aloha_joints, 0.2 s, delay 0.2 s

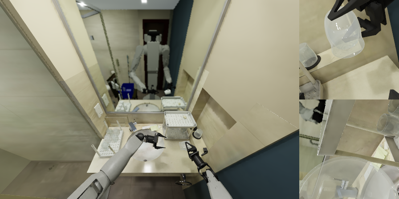R joints 27 -9 -5 104 -78 -17 10, 466 -244 259, 94 29 -16, -6 -33 -94, 71. L joints 18 24 -43 -75 12 -31 62, 486 -60 270, -14 -98 -16, -91 19 -37, 75. Torso joints -47. Base. Camera 153 61 983, 79 1 -61, 0 -100 0
[0.319, 0.416, -0.743, -1.313, 0.204, -0.532, 1.075, 0.83, 0.473, -0.164, -0.079, 1.807, -1.364, -0.290, 0.183, 0.78, -0.047, 0.000, 0.000, 0.000]

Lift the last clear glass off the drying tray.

[0.370, 0.500, -0.747, -1.319, 0.131, -0.488, 1.127, 0.84, 0.432, -0.204, -0.043, 1.756, -1.230, -0.230, 0.155, 0.63, -0.047, 0.000, 0.000, 0.000]
